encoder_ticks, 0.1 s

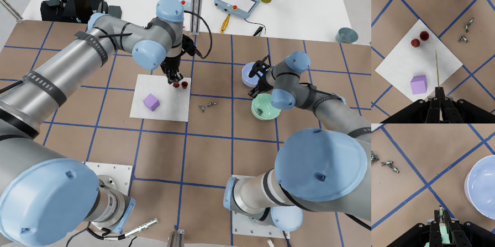R joints 76 -82 119 -135 -79 -67, 533 -321 103, 16 15 -98, 80 -59 4, 13. L joints -109 -101 -91 -82 92 25, 478 82 240, -6 6 -100, -70 -72 0, 2. Camera 60 -9 883, 33 2 -94, 8 -100 1
2908,1117,3405,510,1149,1284,13,811,903,1015,1110,3096,2338,2

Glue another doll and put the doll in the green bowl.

2847,1061,3391,653,1036,1232,0,811,903,1015,1110,3096,2338,0
